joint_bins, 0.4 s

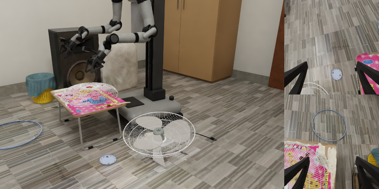R joints 7 21 -4 -104 -1 46 -5, 569 -265 593, 70 -6 -71, 17 -96 24, 84. L joints 11 18 5 -106 3 45 -1, 554 319 598, 71 16 -69, 4 -98 -20, 89. Torso joints 480. Base. Camera 989 1697 968, -47 -81 -34, -87 50 0

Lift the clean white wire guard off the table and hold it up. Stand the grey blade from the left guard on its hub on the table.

127 177 97 88 128 156 90 185 173 142 171 81 154 156 118 254 128 128 128 128
